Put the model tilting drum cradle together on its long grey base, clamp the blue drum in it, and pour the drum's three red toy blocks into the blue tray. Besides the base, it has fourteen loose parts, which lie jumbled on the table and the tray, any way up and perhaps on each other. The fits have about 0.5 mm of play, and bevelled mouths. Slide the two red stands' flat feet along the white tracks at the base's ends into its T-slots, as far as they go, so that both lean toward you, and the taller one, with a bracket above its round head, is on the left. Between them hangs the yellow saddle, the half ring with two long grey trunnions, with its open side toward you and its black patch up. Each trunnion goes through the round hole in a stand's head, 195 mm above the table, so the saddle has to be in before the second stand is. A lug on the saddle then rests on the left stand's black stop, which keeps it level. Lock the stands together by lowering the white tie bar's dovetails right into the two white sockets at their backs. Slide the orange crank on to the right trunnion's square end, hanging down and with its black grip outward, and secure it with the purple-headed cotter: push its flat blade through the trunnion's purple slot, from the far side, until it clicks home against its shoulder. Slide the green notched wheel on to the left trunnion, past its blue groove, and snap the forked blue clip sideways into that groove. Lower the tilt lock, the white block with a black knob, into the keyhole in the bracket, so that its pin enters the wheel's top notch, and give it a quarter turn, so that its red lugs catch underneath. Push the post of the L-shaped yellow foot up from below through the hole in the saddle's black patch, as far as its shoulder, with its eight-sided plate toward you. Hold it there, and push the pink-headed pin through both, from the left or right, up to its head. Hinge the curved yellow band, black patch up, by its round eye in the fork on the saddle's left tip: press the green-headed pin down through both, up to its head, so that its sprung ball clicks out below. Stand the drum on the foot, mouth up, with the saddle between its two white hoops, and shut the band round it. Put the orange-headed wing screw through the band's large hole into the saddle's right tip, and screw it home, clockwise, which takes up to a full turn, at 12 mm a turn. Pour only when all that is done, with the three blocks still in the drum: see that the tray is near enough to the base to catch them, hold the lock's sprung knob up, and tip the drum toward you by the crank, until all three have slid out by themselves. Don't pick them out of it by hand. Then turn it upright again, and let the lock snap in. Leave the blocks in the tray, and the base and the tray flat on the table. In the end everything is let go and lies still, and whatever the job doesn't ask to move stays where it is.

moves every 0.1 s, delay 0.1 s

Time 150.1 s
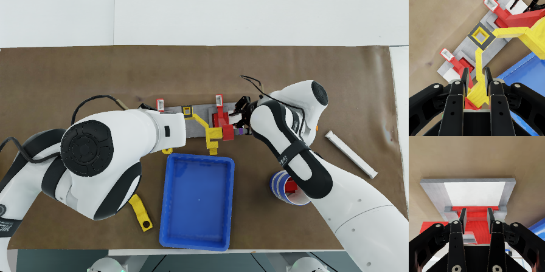C583 R527704290448585497506500400036e586595188 L477649278514595527573508433025e410578154

R552485504499502498500 L469446476501492504500
R564485503500504498500 L463440473501490505500
R578487499500507498500 L455436468502488505500
R586489495499509498500 L450434466502487505500
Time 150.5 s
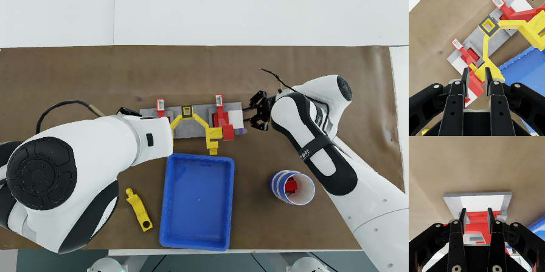C583 R541699294448585500500500400036e590593187 L469632272508595530578512438025e407576146

R590489489499511498500 L443437463502485504500
R589489485499513498500 L439440461501484502500
R586490480499513498500 L435448460500483501500
R584491477499513499500 L432453460500482500500
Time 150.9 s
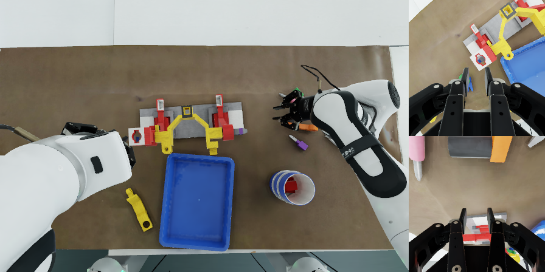C583 R569696295449586507485500401036e598588182 L453612262500594533585517451025e403575134

R580492474500513499500 L428463459499481498500
R577493472500513499500 L425470459498481497500
R571494470500513498500 L422484459496481495500
R566494470501513498500 L421497459495481494500
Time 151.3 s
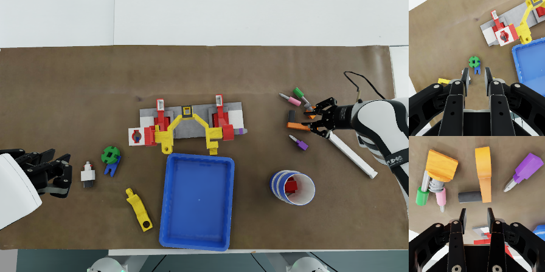C583 R594694289451586514470498405036e605583175 L431599252494594533593516468025e400576122

R567494466501513498500 L423514461493481493500
R570495461501514498500 L427527462491481492500
R573495455500515498500 L434542465489483491500
R574495450500516497500 L441552468488484491500
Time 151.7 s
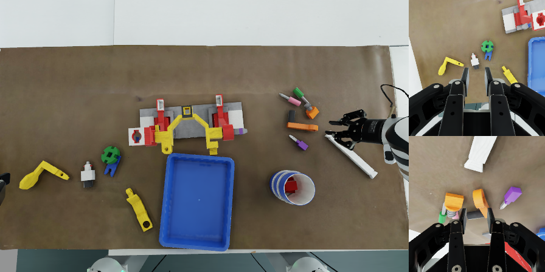C583 R615693280453586522455498411036e610579167 L405600242492596526599511487025e397578114

R567496448500515497500 L454559473488486491500
R560496448500513497500 L464561477488488491500
R549497451500511497500 L476557481490491492500
R542498455500510496500 L484553485491493493500
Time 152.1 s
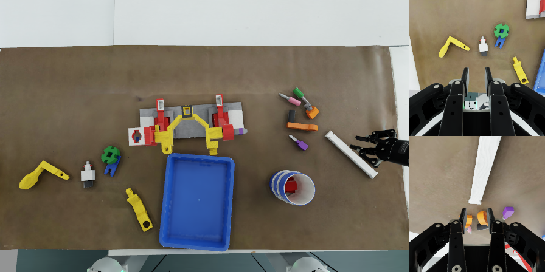C583 R635692267457585530440498420036e614576157 L387616236494599512600506501025e396578112

R534501462499508496500 L491544490493494494500
R527504467499507496500 L495538493495495495500
R519509477499505496500 L497531496496496495500
R513513485499504496500 L499526498497497495500
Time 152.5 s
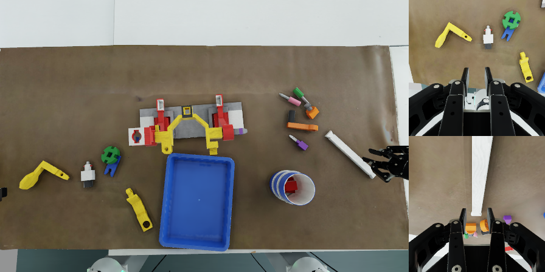C583 R645693256461585534432498426036e616575150 L382629232496600504600504507025e396578112

R508512492499502497500 L500520499497498496500
R505510497499501497500 L502516500498498496500
R505507501 L502513501499498496500
R505507503 L502512502499498496500
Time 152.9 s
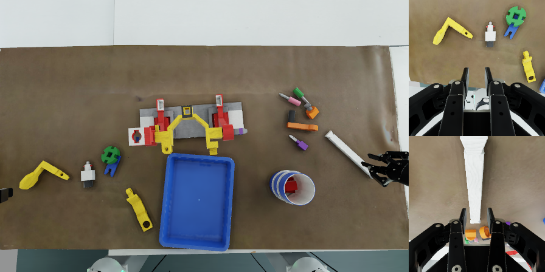C583 R645697253462586534430498428036e616575149 L380634231497600501600503509025e396578112

R504506504 L503509501499499496500
R504505505 L504507502499499496500
R505504505 L505505502500499496500
R505504505 L505504502500499496500
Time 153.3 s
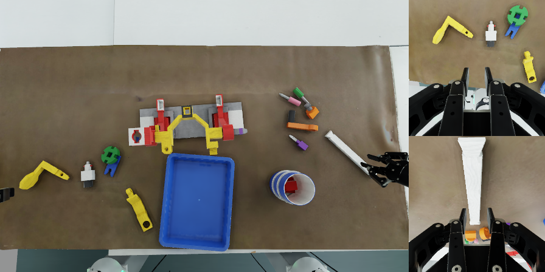C583 R645697253462586534430498429036e616575149 L380636231497600500600503509025e396578113

R505504505 L505504502500499496500
R505504505 L505504502500499496500
R504504505 L504504502500500497500
R503504504 L503503501
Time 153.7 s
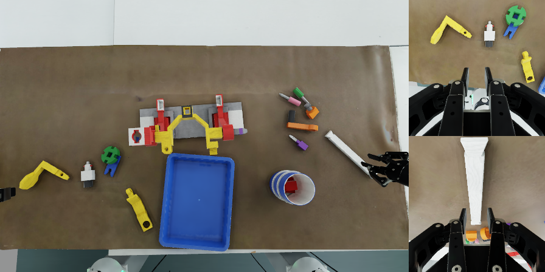C583 R646697253464586535430499429036e616575149 L380636231499600500599501510025e396578113

R503504503 L502502501
R502503502
R502501502
R502499503
